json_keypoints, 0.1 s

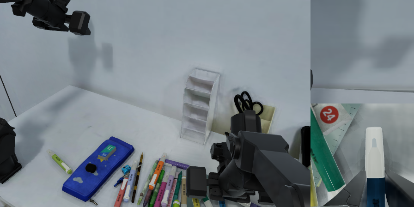R 171 -236 35, 29 21 -93, 41 -91 -8, 10. L 358 311 290, 78 -1 -63, 0 -100 2, 86. Camera -221 -263 536, 74 38 -56, 45 -89 0
{"right": {"points": [135.9, -262.1, 146.5, 164.5, -222.7, 35.8, 176.9, -250.2, 33.3]}, "left": {"points": [265.1, 312.5, 365.3, 358.6, 258.0, 291.0, 358.3, 364.0, 288.6]}}

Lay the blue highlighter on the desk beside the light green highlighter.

{"right": {"points": [131.4, -266.5, 160.9, 161.7, -229.6, 50.3, 171.3, -250.7, 48.3]}, "left": {"points": [265.0, 312.4, 365.0, 358.6, 258.0, 290.9, 358.1, 364.0, 288.4]}}
